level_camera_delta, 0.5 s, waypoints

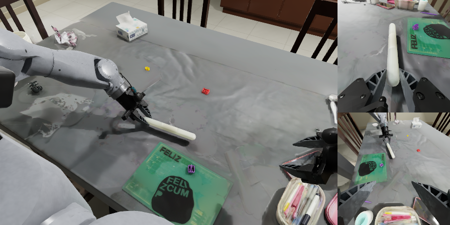R 307 486 279, -52 71 48, 68 0 73, 82. L -83 685 546, 64 71 -29, -41 -1 -91, 26. Camera 714, 0 76 65, 100 0 0

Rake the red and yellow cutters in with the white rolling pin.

R500500500500500500501 L530475561501463500474
